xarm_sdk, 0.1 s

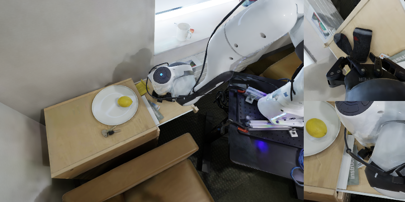R 586 22 3, 2 -36 -93, -5 93 -36, 68. Camera 522 495 736, 13 -48 -87, -96 -27 1
arm.set_servo_cartesian([585.8, 22.3, 3.1, -158.8, -0.2, -176.9])
arm.set_gripper_position(653)

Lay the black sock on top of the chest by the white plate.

arm.set_servo_cartesian([582.3, 22.6, -9.4, -159.2, -0.4, -177.8])
